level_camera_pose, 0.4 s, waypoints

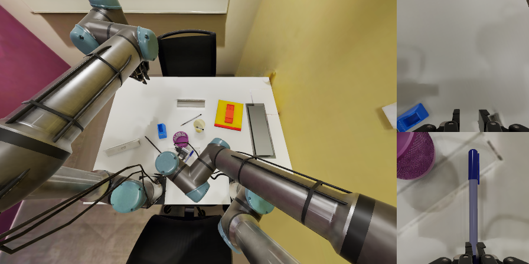R -100 710 46, 1 100 0, 83 -1 -56, 8. L -276 501 479, 0 100 0, 36 1 93, 26. Camera 764, 0 94 35, 100 0 0
R475678261501600500583499444008 L431625370500600500536501593026

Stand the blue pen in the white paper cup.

R475648261501600500583500444000
